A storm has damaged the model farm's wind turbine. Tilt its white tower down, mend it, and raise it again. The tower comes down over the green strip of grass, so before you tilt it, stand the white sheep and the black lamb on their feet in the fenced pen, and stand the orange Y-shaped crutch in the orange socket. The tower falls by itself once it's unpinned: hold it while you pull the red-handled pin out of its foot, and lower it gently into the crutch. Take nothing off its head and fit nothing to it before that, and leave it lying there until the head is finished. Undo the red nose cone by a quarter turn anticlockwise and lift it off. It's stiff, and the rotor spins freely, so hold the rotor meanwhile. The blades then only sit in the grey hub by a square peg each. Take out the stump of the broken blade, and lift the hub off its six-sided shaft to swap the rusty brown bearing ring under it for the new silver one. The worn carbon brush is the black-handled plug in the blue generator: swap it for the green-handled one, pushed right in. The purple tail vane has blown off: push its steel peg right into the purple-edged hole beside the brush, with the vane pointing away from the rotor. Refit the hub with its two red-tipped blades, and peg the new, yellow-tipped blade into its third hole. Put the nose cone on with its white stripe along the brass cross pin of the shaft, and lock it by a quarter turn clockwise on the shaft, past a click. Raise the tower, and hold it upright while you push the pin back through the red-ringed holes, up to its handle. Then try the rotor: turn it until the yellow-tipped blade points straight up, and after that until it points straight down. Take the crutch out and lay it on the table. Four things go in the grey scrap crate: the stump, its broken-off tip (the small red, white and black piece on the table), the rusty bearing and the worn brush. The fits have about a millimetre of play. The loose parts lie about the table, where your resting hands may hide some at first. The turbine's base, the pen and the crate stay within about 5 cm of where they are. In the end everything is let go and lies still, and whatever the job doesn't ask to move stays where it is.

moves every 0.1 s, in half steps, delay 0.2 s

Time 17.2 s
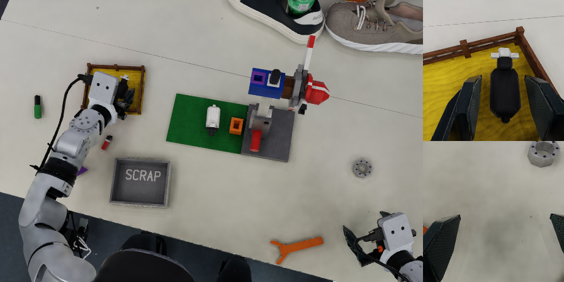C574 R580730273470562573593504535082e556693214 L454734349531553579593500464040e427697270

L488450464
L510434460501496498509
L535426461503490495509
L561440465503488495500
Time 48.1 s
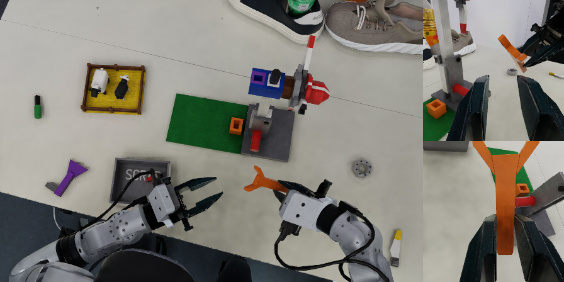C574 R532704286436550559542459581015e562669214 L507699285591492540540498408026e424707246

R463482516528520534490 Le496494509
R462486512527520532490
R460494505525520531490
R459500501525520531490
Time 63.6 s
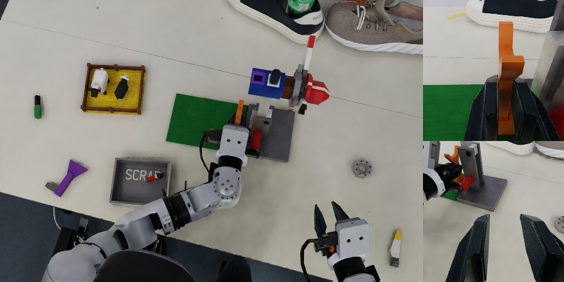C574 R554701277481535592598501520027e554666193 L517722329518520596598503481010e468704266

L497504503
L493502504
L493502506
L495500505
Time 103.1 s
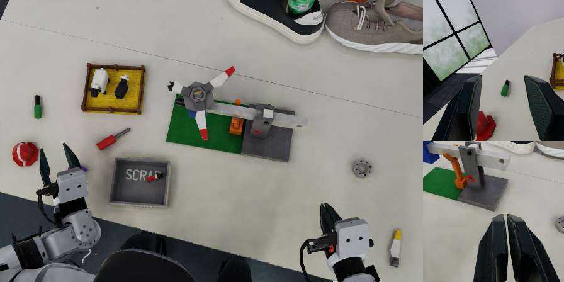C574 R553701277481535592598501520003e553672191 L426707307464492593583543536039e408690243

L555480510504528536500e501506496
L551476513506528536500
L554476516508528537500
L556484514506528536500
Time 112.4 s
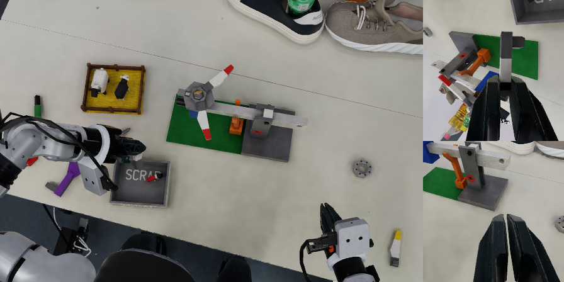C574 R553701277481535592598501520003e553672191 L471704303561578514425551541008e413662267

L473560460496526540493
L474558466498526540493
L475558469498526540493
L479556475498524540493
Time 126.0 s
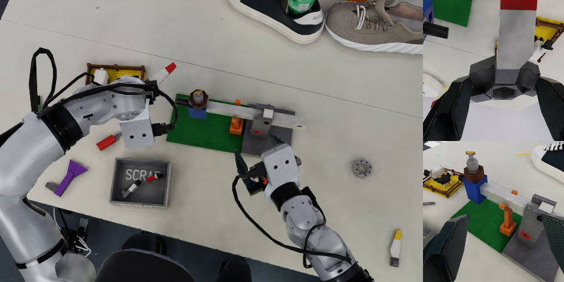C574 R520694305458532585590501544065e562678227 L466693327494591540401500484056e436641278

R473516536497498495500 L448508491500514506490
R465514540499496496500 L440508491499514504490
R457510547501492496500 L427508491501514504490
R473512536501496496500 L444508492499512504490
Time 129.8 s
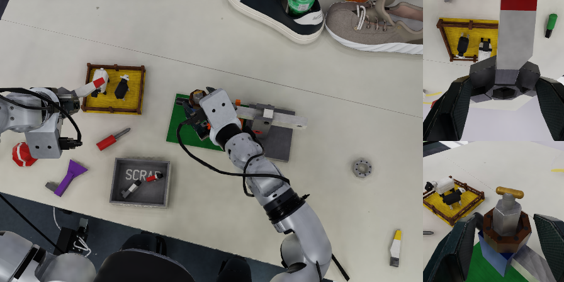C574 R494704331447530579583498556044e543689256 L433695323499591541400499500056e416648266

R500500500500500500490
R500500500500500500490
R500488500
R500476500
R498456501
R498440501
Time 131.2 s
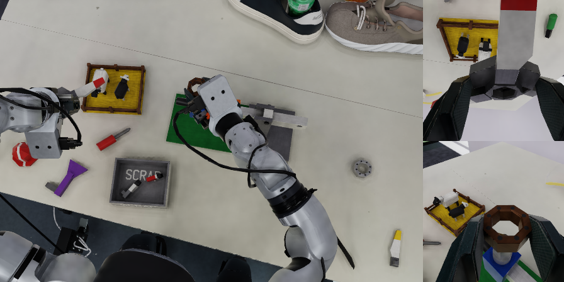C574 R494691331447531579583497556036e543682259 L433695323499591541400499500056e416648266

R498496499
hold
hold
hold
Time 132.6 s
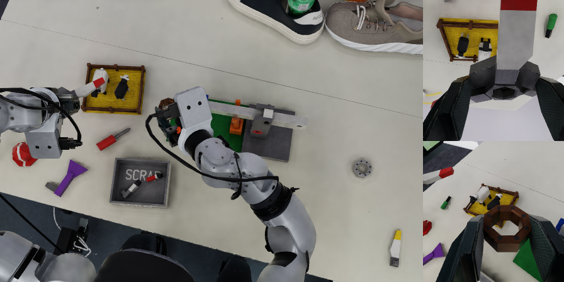C574 R480691319447541574585527546036e536687261 L433695323499591541400499500056e416648266

R460548461480504503490e458548489
R450554453479502506490
R471538470486504502490
R466544468484502502490
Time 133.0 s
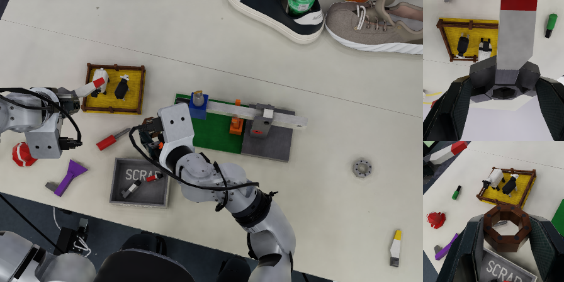C574 R473697313447547570584536540036e529694260 L433695323499591541400499500056e416648266

R458556462480500501490
R451566455476500502490e451542472
R464550466484500500490e460534476
R472556472483502498490
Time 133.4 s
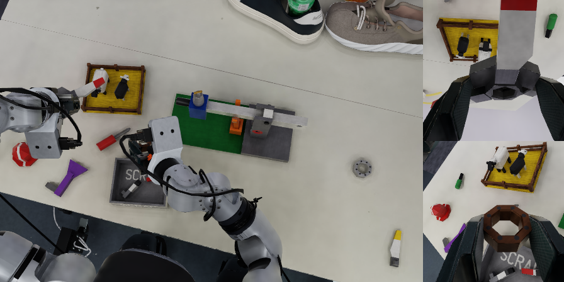C574 R467704307447553566584543533036e524700258 L433695323499591541400499500056e416648266

R476566473479502498490
R466574466475500499490
R471556470481498499490
R478548479485496498490
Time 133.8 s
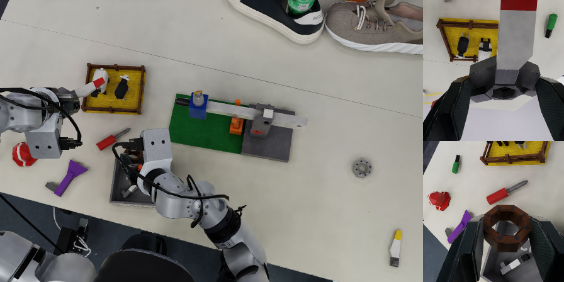C574 R462714303447560560584548525036e518704254 L433695323499591541400499500056e416648266

R483546482487496497490
R485548483487496499490e486510485
R485540483489494499490
R488530485493494498490
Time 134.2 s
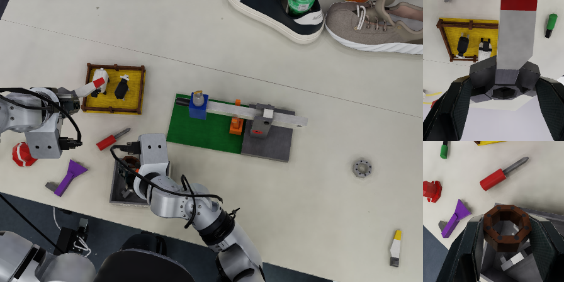C574 R460721301448565555584551520036e516706252 L433695323499591541400499500056e416648266

R491526488
R488522487
R488524487
R488524487
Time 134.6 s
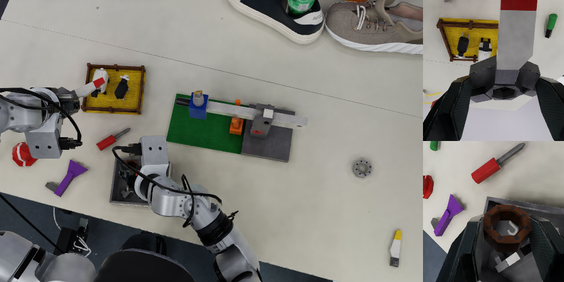C574 R460726301448567552584552518036e515707251 L433695323499591541400499500056e416648266

R488526487
R488520487
R490514486
R490508486
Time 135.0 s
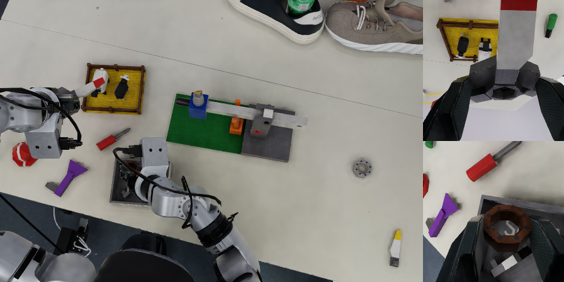C574 R459729301448567552584552518036e516708250 L433695323499591541400499500056e416648266

R490508486
R490508484
R490508484
R491504490
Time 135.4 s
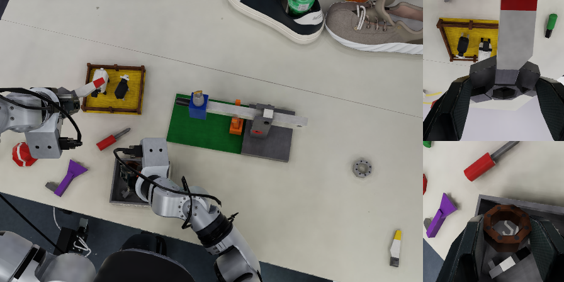C574 R459730301448568552584551518036e516708250 L433695323499591541400499500056e416648266

R492500494
R495498497
R497498497
hold
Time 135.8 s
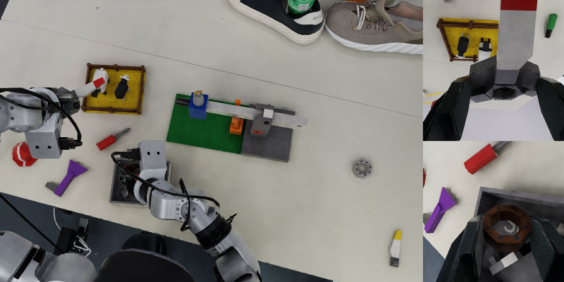C574 R458730299447568551584551519036e516708250 L433695323499591541400499500056e416648266

hold
hold
hold
R500502500500500500519
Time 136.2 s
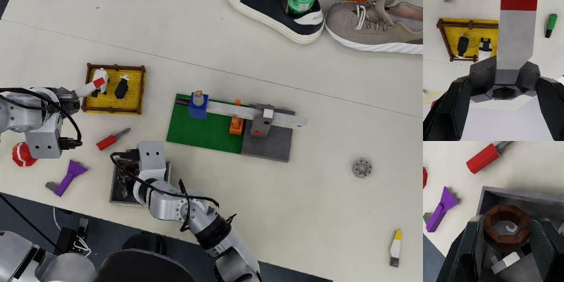C574 R458730299447568551584551520036e516708249 L433695323499591541400499500056e416648266

R500500500500500500519
R500500500500500500513
hold
hold
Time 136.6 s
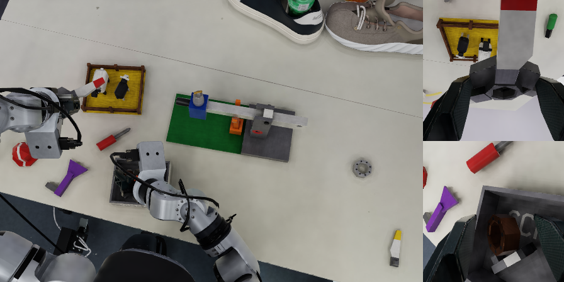C574 R458730299447568551584551520053e515708249 L433695323499591541400499500056e416648266

hold
hold
R507492496
R512484492
R524464483
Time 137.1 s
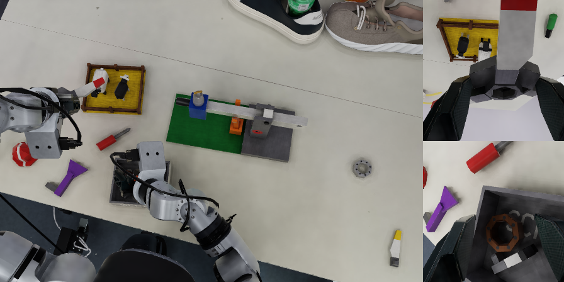C574 R458730299447568551584550520054e516708249 L433695323499591541400499500056e416648266

R535450478
R552448480500506500500
R566456484501512498500
R549472491501510498500
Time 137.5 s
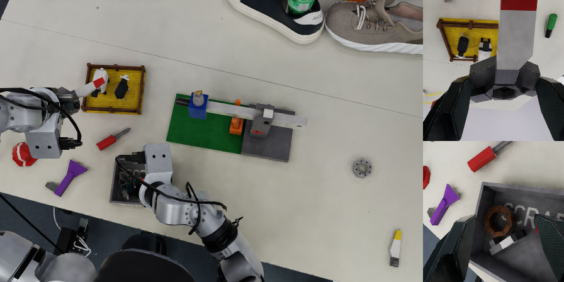C574 R463725296449568552585549519054e518709248 L433695323499591541400499500056e416648266

R553480496503514495512e509508487
R566486501501522489512e513508486
R569490502503522489507
R571490503503522489500
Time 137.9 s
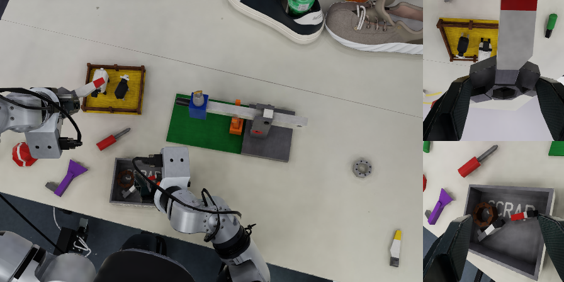C574 R473720295456569557588546512062e521710246 L433695323499591541400499500056e416648266

R577492502503526489500
R578492504503526489500
R580492503503526489500e567482494
R582494503503526487500
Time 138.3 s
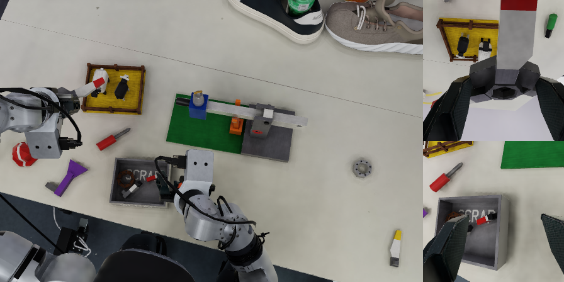C574 R487718295470571564592538500065e526710244 L433695323499591541400499500056e416648266

R572494499503524489500
R571496502504526491500
R580496503503528489500
R580498503503528489500
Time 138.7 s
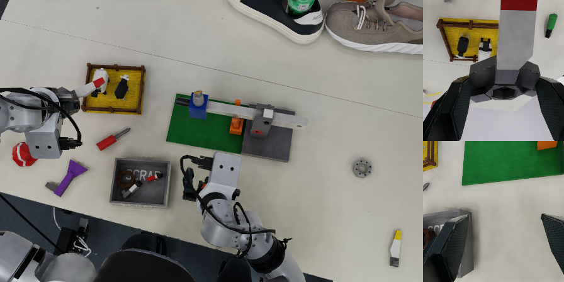C574 R501718296487571569594530486065e537707242 L433695323499591541400499500056e416648266

R584500504505528486500
R586500506505530486500
R592496510507530486500
R592498510507530486500e535478476
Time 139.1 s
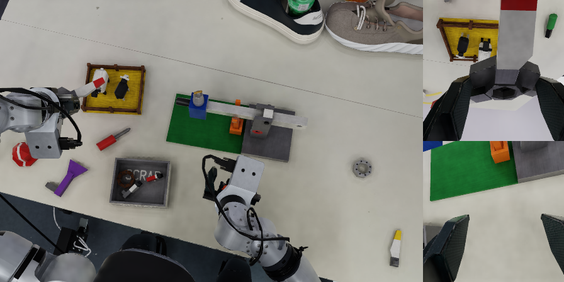C574 R514718295503571570593523473065e544704238 L433695323499591541400499500056e416648266

R598500509507532486500e534478474
R595504507507532486500
R590506505507530486500
R599502506508534483500
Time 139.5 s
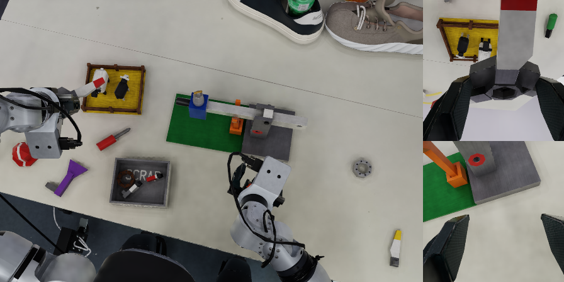C574 R528719296520569570590517459065e549702234 L433695323499591541400499500056e416648266

R599502506507532481500
R600502508507532481500
R603504505507534481500
R602504503505534482500
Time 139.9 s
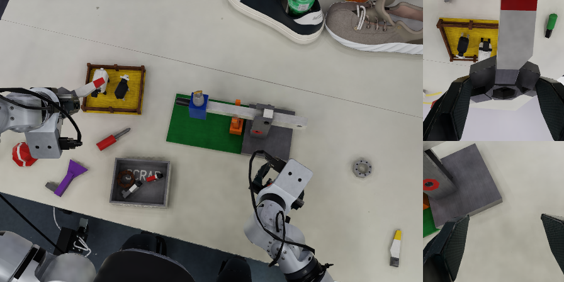C574 R542721296536565567583511446065e551701230 L433695323499591541400499500056e416648266

R604504503505534482500
R604506503507532481500
R599506500507530481500
R576500498505524486500
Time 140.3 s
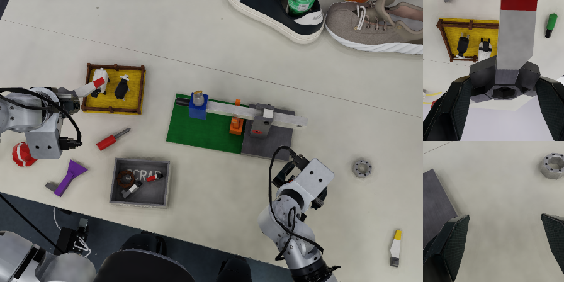C574 R556724297551560561574506433065e551701228 L433695323499591541400499500056e416648266

R566496499505520486500
R560496500505518488500
R558494501505518488500
R552494500506516490500
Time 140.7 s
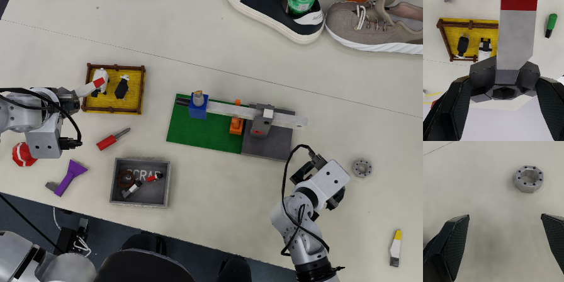C574 R566727297562556556566502425065e551701228 L433695323499591541400499500056e416648266

R546492500504514491500
R541490499504512491500
R537490500504510491500
R535490501504510491500
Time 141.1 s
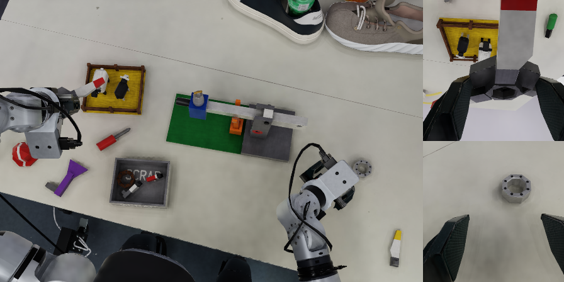C574 R572728297567553552561501421065e551701229 L433695323499591541400499500056e416648266

R535490501504510493500
R533490499504510493500
R527490499502508493500
R523486500502506493500
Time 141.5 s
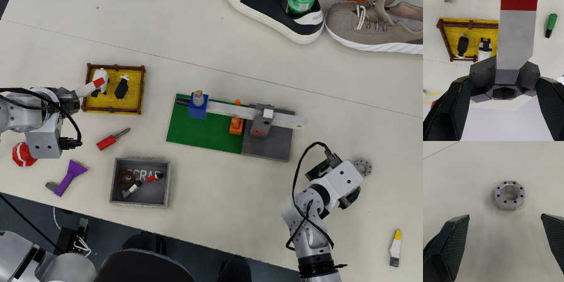C574 R575729297570552550558500418065e551701229 L433695323499591541400499500056e416648266

R518486499502504493500
R518486499503504495500
R518486499503504495500
R516488498503504495500
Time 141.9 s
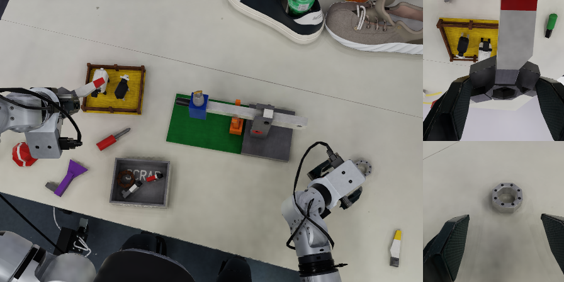C574 R576729297571551549557500418065e550701230 L433695323499591541400499500056e416648266

R516488498503504495500
R512490499
R506496500
R504498499
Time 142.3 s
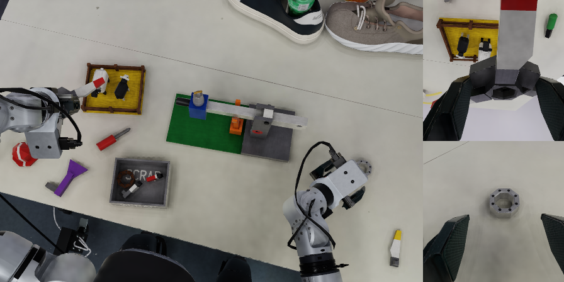C574 R577728297572549549556500417065e551701230 L433695323499591541400499500056e416648266

R502498499
hold
hold
hold
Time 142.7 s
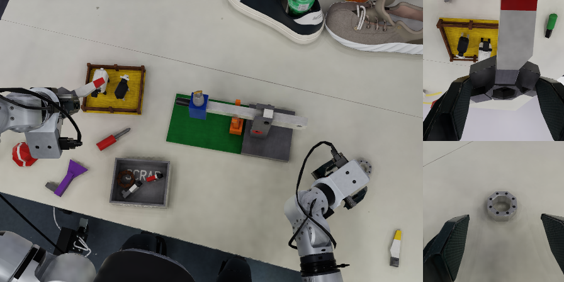C574 R578727297573549548555500417065e551701230 L433695323499591541400499500056e416648266

R513516509
R526530520
R532540520
R528542519
R525538516
R525536514
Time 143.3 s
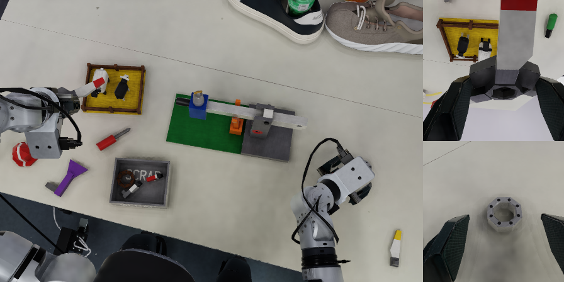C574 R582731300573548549555501417065e550701233 L433695323499591541400499500056e416648266

R515524508
R505514503
R497506503
R495504503
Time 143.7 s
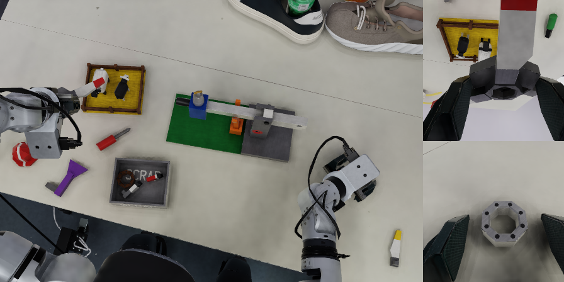C574 R586736302573548548555500416065e548701236 L433695323499591541400499500056e416648266

R494504502500500500460
R495504503500498500460
R497502503500500500474
R498502501498500501490
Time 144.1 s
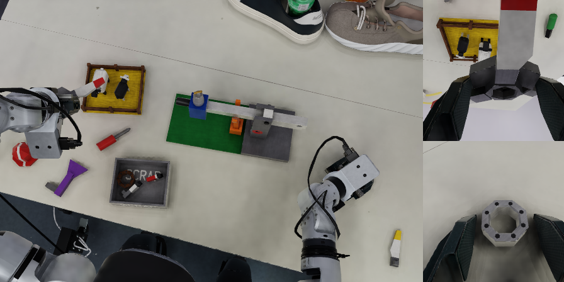C574 R586736302573548548555500416044e548701236 L433695323499591541400499500056e416648266

R498502501498500501490
R498502501500498500490
R498492501
R499480498
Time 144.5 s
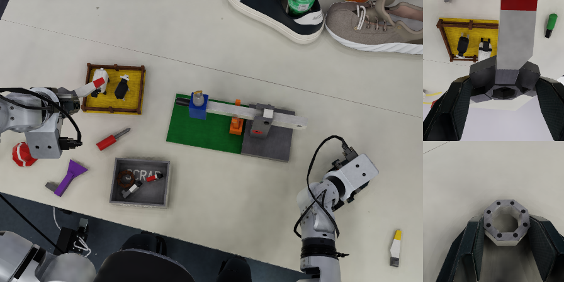C574 R586736303573548548555500416036e548701236 L433695323499591541400499500056e416648266

R499464498
R499452498
R499466498
R498482501
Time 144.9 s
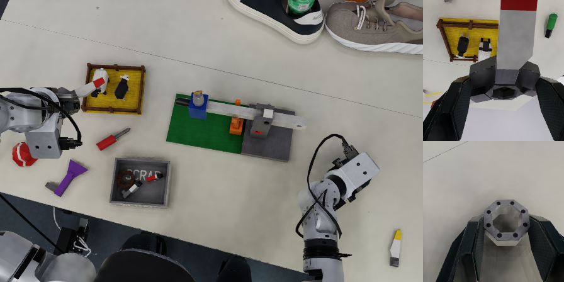C574 R586732303573548549556499417036e549700236 L433695323499591541400499500056e416648266

R501494502
R502496499
R504494499
R504494501
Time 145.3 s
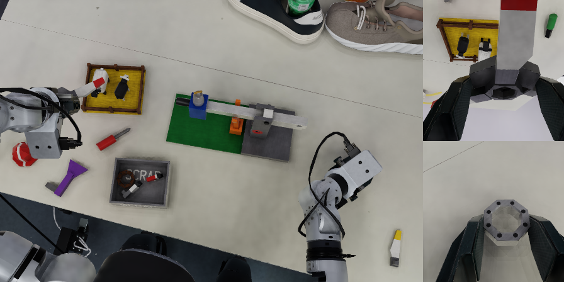C574 R585730303573548549556499417036e551699235 L433695323499591541400499500056e416648266

R502496501
hold
hold
hold
